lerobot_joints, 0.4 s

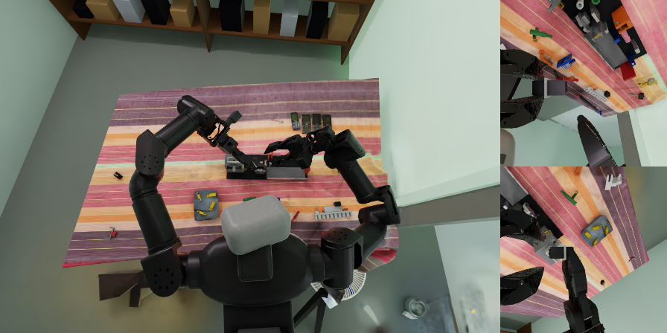R joints -33 -48 25 -112 -5 -13 80, 402 -81 332, 0 76 -65, 62 51 60, 38. L joints -103 22 -112 -66 112 74 -46, 379 -2 291, -48 -64 -60, -42 -44 80, 23. Camera 66 0 1286, 30 0 -96, -5 -100 -2
{"right_j1.pos": -32.5, "right_j2.pos": -48.0, "right_j3.pos": 24.6, "right_j4.pos": -112.3, "right_j5.pos": -5.5, "right_j6.pos": -12.7, "right_j7.pos": 80.1, "right_grip.pos": 41, "left_j1.pos": -103.0, "left_j2.pos": 22.0, "left_j3.pos": -111.8, "left_j4.pos": -66.1, "left_j5.pos": 112.5, "left_j6.pos": 74.2, "left_j7.pos": -45.7, "left_grip.pos": 25}

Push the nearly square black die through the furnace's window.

{"right_j1.pos": -32.0, "right_j2.pos": -46.2, "right_j3.pos": 26.7, "right_j4.pos": -112.5, "right_j5.pos": -2.8, "right_j6.pos": -12.1, "right_j7.pos": 78.6, "right_grip.pos": 40, "left_j1.pos": -103.0, "left_j2.pos": 22.0, "left_j3.pos": -111.8, "left_j4.pos": -66.1, "left_j5.pos": 112.5, "left_j6.pos": 74.2, "left_j7.pos": -45.7, "left_grip.pos": 0}
